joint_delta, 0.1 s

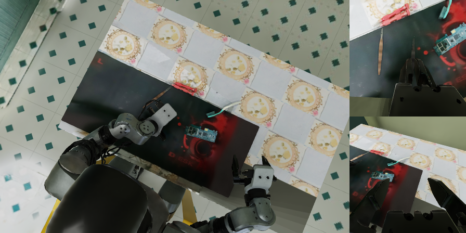R joints -7 -21 -41 -30 -16 51 81, 242 -267 150, 73 34 -60, 42 -91 -1, 82. L joints -27 17 -24 -22 -75 74 61, 238 26 49, 48 -23 -85, -39 -92 3, 6. Camera 195 -27 840, 8 4 -100, 47 -88 0

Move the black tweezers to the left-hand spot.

L570566532403458524496494
